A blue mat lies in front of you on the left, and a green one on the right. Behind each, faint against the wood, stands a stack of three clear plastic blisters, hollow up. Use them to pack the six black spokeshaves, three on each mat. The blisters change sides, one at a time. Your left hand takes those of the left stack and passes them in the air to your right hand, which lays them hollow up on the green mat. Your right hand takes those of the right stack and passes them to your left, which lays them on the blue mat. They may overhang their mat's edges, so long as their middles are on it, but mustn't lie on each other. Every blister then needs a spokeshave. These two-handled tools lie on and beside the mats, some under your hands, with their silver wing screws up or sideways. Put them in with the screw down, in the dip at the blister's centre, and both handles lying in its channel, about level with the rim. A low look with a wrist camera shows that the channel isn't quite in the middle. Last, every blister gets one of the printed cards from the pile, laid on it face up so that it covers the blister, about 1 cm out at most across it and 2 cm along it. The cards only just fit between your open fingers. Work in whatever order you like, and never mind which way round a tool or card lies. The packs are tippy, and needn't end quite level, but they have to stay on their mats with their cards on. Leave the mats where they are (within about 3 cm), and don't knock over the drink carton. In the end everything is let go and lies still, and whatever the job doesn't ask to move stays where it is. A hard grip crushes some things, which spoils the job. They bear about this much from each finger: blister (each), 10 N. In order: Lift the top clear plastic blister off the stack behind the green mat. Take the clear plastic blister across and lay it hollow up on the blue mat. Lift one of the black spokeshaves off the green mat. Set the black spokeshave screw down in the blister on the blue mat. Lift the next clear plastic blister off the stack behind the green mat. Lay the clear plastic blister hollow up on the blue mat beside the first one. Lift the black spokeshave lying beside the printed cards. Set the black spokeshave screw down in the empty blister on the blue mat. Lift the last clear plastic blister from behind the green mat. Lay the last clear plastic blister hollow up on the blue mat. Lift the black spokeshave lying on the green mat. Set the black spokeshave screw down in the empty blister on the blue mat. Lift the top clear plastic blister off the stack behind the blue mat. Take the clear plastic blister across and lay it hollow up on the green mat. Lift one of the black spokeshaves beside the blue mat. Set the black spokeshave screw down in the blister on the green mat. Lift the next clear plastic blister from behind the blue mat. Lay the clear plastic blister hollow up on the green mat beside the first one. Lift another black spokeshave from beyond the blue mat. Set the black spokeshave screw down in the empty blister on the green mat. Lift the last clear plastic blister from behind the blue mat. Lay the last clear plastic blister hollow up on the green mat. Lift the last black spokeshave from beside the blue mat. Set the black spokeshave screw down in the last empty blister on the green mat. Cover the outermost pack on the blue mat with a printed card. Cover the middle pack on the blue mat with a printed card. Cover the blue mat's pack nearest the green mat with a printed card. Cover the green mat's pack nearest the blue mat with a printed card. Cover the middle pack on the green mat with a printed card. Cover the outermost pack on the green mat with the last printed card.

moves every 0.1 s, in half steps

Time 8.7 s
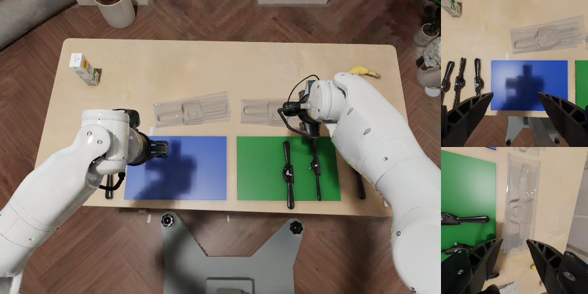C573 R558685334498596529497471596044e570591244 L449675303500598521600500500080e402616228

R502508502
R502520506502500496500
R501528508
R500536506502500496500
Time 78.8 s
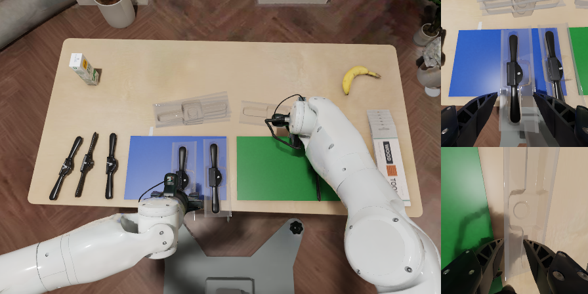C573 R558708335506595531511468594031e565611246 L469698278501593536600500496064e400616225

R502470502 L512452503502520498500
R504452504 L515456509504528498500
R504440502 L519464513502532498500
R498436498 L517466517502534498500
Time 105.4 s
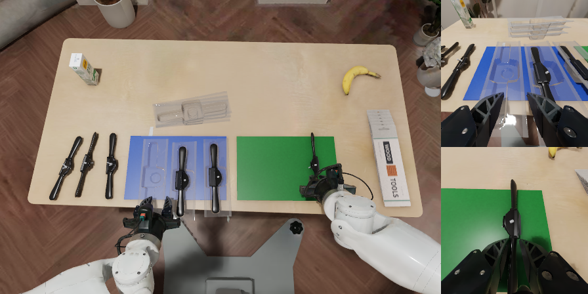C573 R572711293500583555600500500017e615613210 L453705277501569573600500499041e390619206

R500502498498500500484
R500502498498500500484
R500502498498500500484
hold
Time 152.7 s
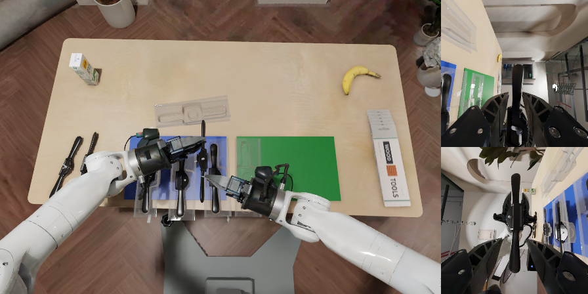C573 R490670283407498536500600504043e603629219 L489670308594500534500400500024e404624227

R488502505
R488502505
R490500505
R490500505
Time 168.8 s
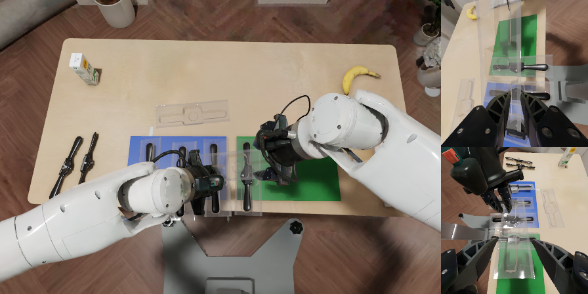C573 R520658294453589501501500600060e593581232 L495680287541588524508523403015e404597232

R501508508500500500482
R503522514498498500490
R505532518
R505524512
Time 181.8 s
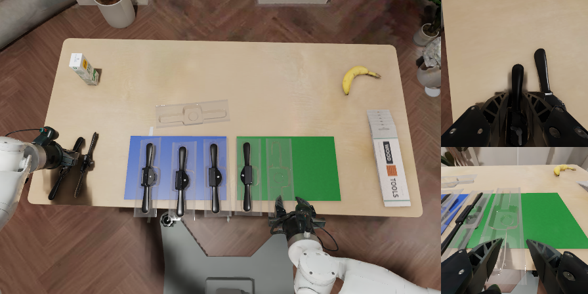C573 R548707276498568574600503499043e613621210 L380712312510594533596500472024e400614226

hold
hold
R500492498
R500486496
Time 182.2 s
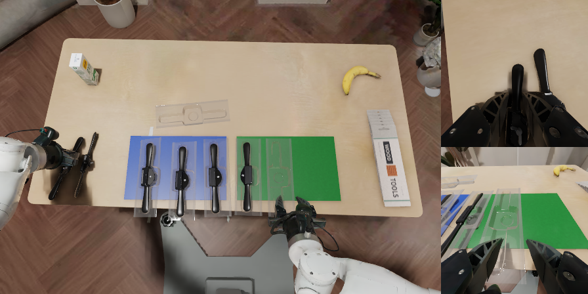C573 R548706276498568574600503499043e614621209 L380712312510594533596500472024e400613225

R497470492500500502500 L500488498
R493460488500498504500 L500478494
R483454491499496512500 L503456492500500498490
R474454496495496520500 L511442489
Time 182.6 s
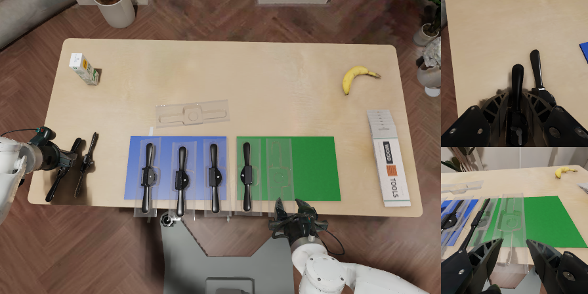C573 R546698274492569572600510501043e616617206 L381706310511594532596499472024e397610222

R468462504496496524500 L532438494501498492490
R464470508496494526500 L548440499501498486490
R472480506495494520500 L544452501501500486490
R476482508497496518500 L546456503501500486490
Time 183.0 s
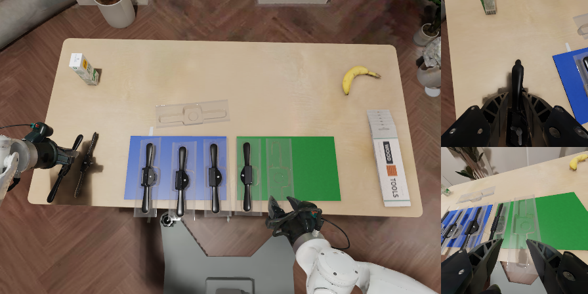C573 R538693275477569569596527505043e618615203 L389696309518593531596490473024e393605217

R470482506495496522500 L554458503499498482490
R472482508495496522500 L565454506499498480490
R487490509497498512500 L538470504499498488490
R486490507497496512500 L538470504501498488490
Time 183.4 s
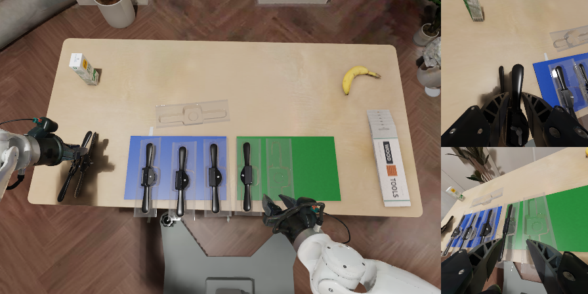C573 R533690276466567566591540507043e619614202 L400690309528591530595479475024e392604216

R474486506495494520500 L550464501499498484490
R473484510495496522500 L562454504499498482490
R484490507497498512500 L540468503499498488490
R484490505497498512500e500510494 L538470504501500488490
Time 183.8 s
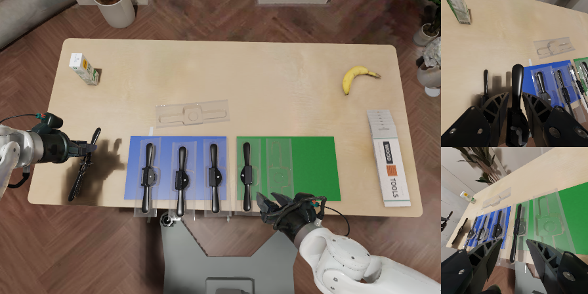C573 R528687277455564563585552508043e619613202 L410683309537588529592469477024e392603215

R472486504495496520500e500510494 L550464501499498484490
R472490504493496522500 L562454502499498482490
R484496503495496512500 L540470501499498488490
R478492503495496514500 L540474501499498486490
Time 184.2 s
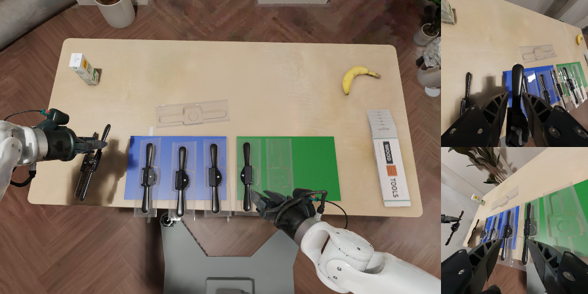C573 R523684278445559559577563509043e619615201 L420677309546584529588458479024e391602214

R464484504494494524500 L554470501499498482490
R468488504495494522500 L552470501499498484490
R466486506494494524500 L552480501499498480490
R454482505490492531500 L558486500498496474490
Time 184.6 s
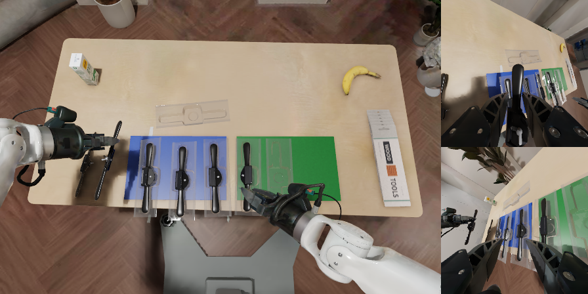C573 R515680279432550554563577509043e618616203 L431672309558576529582445482024e391603214

R450478509492492533500 L560492498496496472490e505496510
R448478507492490535500 L558496498496498474490e507496514
R450480505490490535500 L554500501496498474490
R452482507490492535500 L556498502496496472490
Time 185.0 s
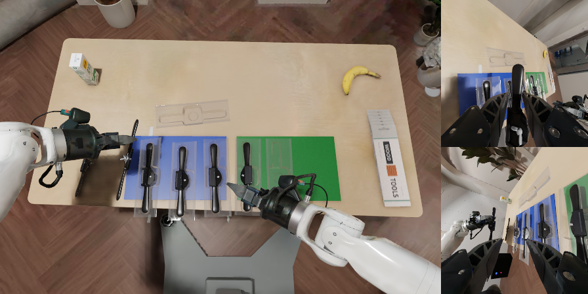C573 R505674280418533546541591508043e615620207 L443670309572564528569429486024e392603216

R456484505490492535500e477538517 L556504498494496474490
R462488504490490535500e477542514 L558502498496498474490
R472496502490492533500 L558500498496498472490
R480500501490492531500 L556498498496496472490
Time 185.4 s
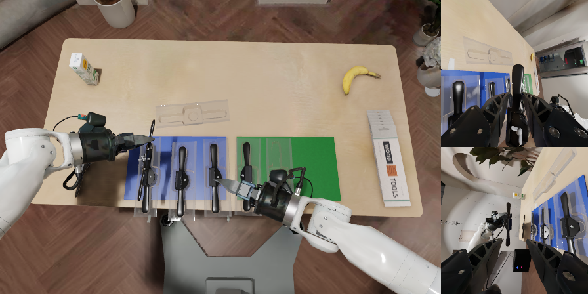C573 R498670281409513539516599504043e611627210 L455670309582549529554416490024e394606219

R484500499492492527500 L556500498496496474490
R488502503493496522500 L560500498496498474490
R488502501493496516500 L560498498496498472490
R488502499495496510500 L558498498496496472490
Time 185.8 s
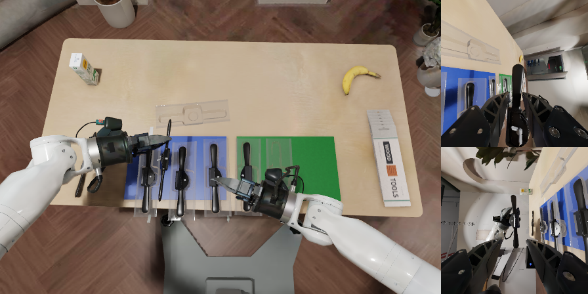C573 R496669282406501535502600501043e608631212 L467670309589533530537407493024e396610222

R492500501498498506500 L556500498496496472490
R496502500 L558500498496496472490
R498504498 L556500498494496474490
R498504498 L548500497496498476490
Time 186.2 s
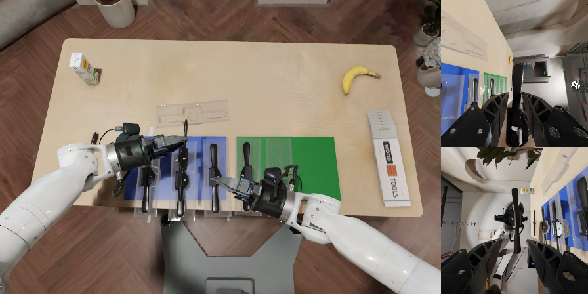C573 R496669282406500535500600500043e607631213 L478670309593516532518402497024e399615224

R498504498 L534498500499498484490
L526500500497498488490
L526496502499498488490
L524498500499498488490
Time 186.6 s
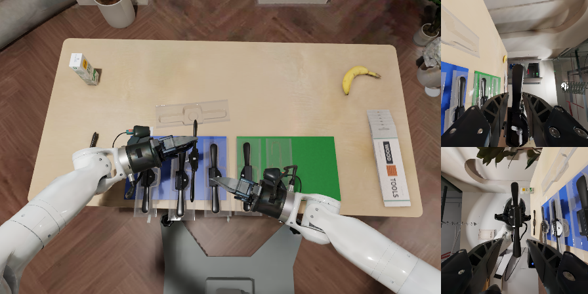C573 R496669282406500534500600500043e607631213 L484670309594508533509400499024e402618226

L512498501499500492490
L510498501500500494490
L514496501500498494490
L512496499
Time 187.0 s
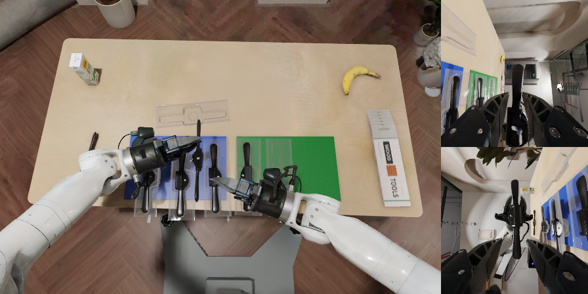C573 R496669282406500534500600500043e607632213 L486670309594504534505400499024e403620227

L512496499500500494490
L512496501500500494490
L512498501500500494490
L510496501
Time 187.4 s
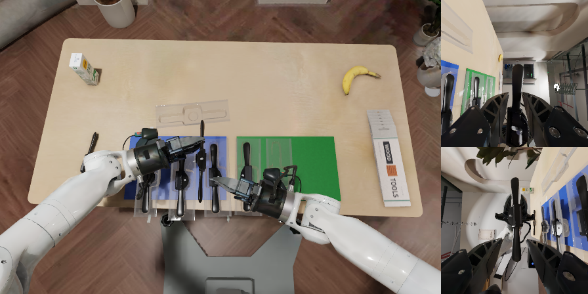C573 R496669282406500534500600500043e607632213 L488670308594501533501400500024e404621228

L506496502
L502496502
L502496502
L502496502
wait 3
R494500502
R490500505502502500500
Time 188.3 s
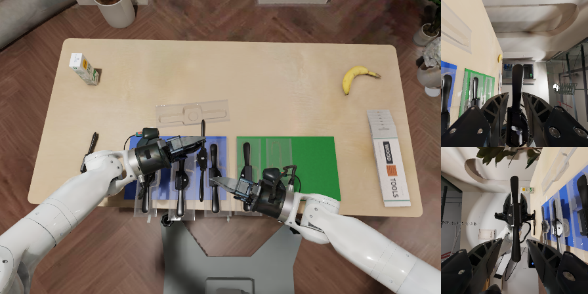C573 R495669282406500535500600500043e606632213 L488669309594501534501400500024e404621228

R482502507504502502500
R477504510
R475502512504502502500
R479500511
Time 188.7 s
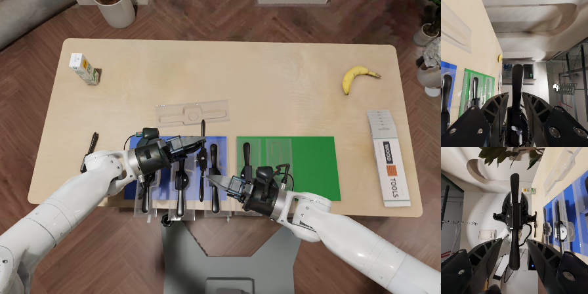C573 R491670283406498535499600503043e603634215 L488669309594501534501400500024e404621228

R484500507
R488500507
R488500507
R490498507
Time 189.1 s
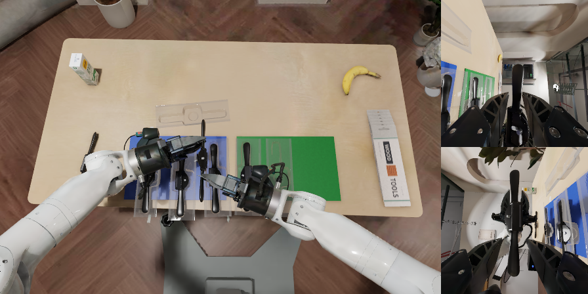C573 R488670284406498535499600503043e601635217 L488669309594501534501400500024e404621228

R490498507
R492498506
R492498506
R496498506
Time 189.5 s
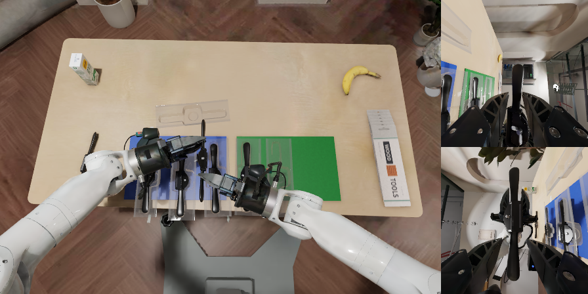C573 R486670285406498535499600503043e600636218 L488669309594501534501400500024e404621228

R498498506
R500498504
R500496504
R500496504
R500496504
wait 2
R500498500502500500460
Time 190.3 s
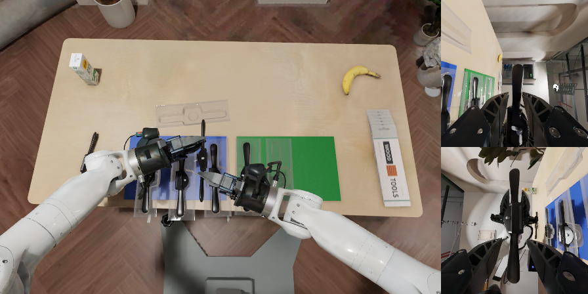C573 R486670285407498536499600503036e600636218 L488669309594501534501400500024e404621228

R500498500502500500460
R500500500500500500472
R500500500500500500477
R500500500500500500477
R500500500500500500477
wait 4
L500502500500500498519
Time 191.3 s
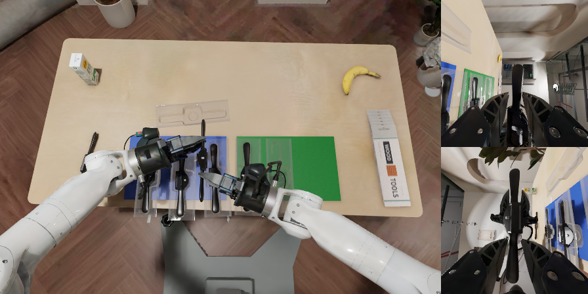C573 R486670285407498536499600504024e600636218 L489669309594500534500400500025e404621228

L500502500500500498519
L500502498500500500516
hold
hold
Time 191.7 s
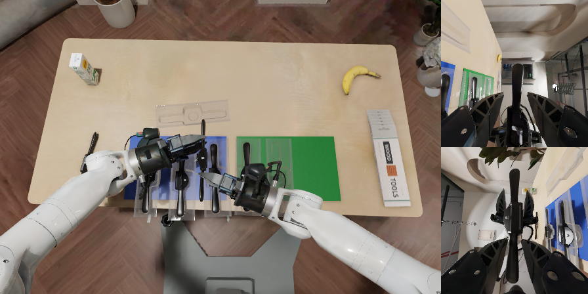C573 R486670285407498536499600504024e600636218 L489669309594500534500400500042e404622228

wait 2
L496500498
L492500499
R502500500 L482500493
R504500500 L473502490
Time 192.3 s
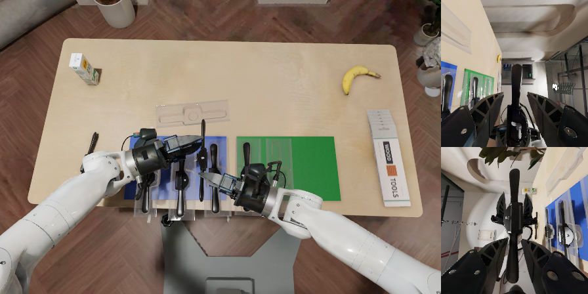C573 R486670285407498536499600504024e600635218 L486669308594500534500400499042e404621227

R514500499 L465506490502502506500
R524500498 L465508492505506510500
R538506500499500490490 L470508504509512515500
R548510499499500484490 L479510511513514521500
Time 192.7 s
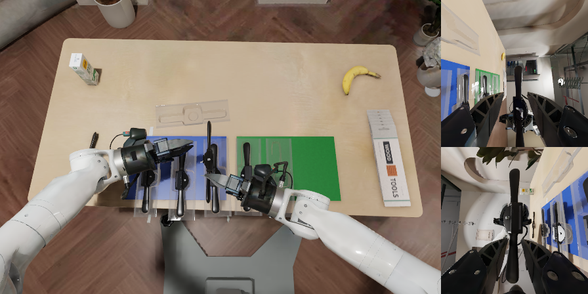C573 R492671285406502535503600503024e603633216 L480671307596507528509401494042e403620227

R556514500500500476490 L487510517518516525500
R556520500500500468490 L491510517518518527500
R556518500502502464490 L491510519518518527500
R556518500502502464490 L491510517520518527500
